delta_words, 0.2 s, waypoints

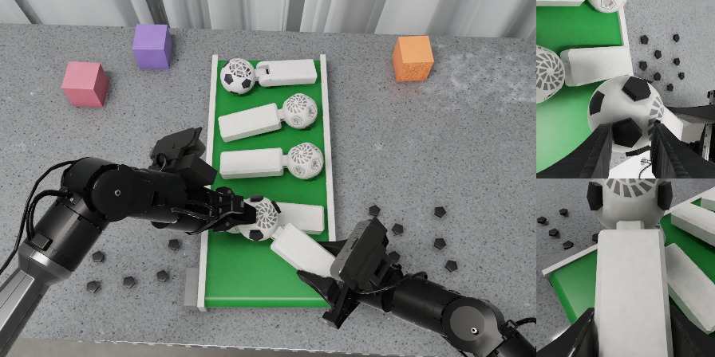R 61 719 204, -74 51 44, 54 7 84, 44. L -46 653 251, 67 73 16, 74 -65 -15, 29. Camera 850, -1 91 42, 100 1 0

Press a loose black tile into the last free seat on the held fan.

R right 2 down 2 away 2 tipaway 0 close 44 L left 2 up 2 away 2 tipaway 1 ccw 1 close 1
